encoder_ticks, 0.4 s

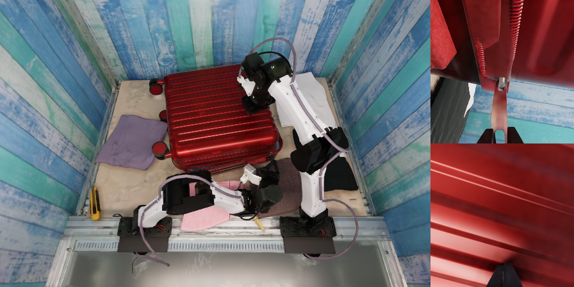R joints 30 118 134 -92 2 0, 370 -104 242, 21 8 -98, 47 -88 3, 0. L joints -83 126 69 43 -60 -110, 210 -184 126, 92 -37 -12, 16 8 98, 9. Camera -170 18 947, 50 2 -87, 0 -100 -2
2384,3395,3570,997,2068,2053,0,1102,3483,2829,2537,1364,796,9

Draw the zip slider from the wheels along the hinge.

2389,3410,3559,1010,2050,2056,0,1113,3483,2835,2531,1401,823,0
